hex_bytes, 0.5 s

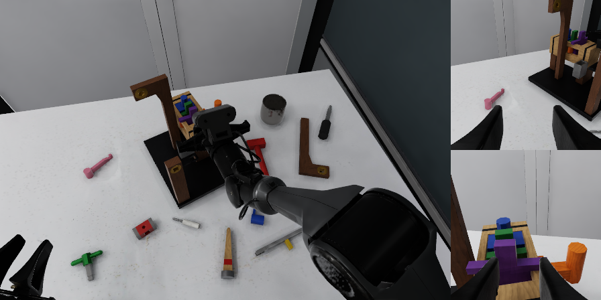R -51 477 432, -39 18 90, 92 4 39, 28. L -297 426 121, 15 20 97, 99 1 -16, 40. Camera 646, 0 81 58, 100 0 0

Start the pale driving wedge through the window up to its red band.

89DAEA91A6B57BCA0DB93800800800800800800A15
